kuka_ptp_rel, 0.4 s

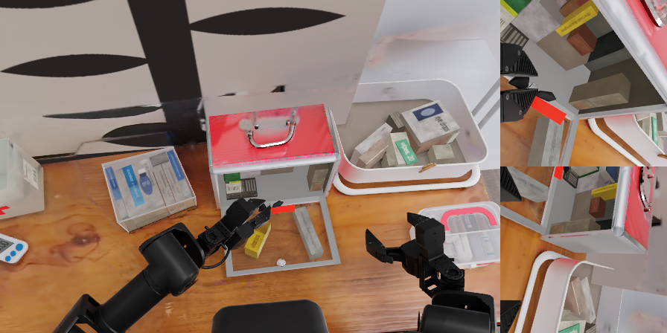R joints 28 -11 -35 -155 -6 67 43, 374 -335 203, 78 24 -58, 29 -96 0, 108. L joints -25 33 -46 -121 29 54 3, 469 -46 127, 59 -56 -58, -77 -61 -20, 15. Camera 20 16 1231, 46 -3 -89, -9 -100 -1

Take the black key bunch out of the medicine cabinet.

L: PTP_REL {A1 -4.60, A2 11.07, A3 -10.96, A4 -5.48, A5 -7.75, A6 -12.48, A7 -17.99}
L: GRIP(0.0)
